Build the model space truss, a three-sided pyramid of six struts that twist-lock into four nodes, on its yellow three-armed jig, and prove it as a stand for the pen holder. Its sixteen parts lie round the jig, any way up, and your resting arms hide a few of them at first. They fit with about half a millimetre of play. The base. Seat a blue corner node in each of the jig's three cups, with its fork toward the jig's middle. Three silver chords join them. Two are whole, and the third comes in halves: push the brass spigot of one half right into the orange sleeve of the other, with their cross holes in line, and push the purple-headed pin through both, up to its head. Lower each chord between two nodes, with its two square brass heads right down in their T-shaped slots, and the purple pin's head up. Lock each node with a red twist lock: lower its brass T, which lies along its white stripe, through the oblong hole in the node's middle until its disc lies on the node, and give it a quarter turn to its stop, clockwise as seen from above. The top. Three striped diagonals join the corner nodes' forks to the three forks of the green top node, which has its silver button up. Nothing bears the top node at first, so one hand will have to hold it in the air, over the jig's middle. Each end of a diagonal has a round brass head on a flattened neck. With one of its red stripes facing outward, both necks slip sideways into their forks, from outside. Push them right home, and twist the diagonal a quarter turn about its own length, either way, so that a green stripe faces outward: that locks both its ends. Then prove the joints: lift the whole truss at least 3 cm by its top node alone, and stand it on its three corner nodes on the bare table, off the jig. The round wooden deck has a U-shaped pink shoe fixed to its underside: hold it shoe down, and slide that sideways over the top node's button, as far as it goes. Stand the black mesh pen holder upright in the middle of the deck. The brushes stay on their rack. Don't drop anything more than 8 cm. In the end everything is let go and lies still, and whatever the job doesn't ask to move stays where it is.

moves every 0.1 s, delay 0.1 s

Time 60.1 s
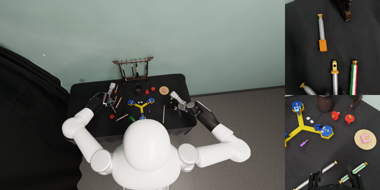C564 R555782365448570548567500574056e631712269 L426814382508595529597500474029e398712299

L500509500
L500509501
L500508501
L500506500
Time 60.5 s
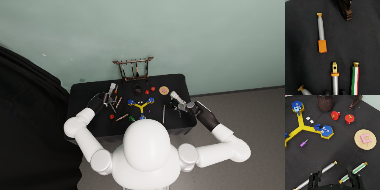C564 R555782365448570548567500574056e631712269 L426816383508595529597500474029e399714300

L499503499
hold
hold
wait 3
R485500502497503501470 L500501500500500500471
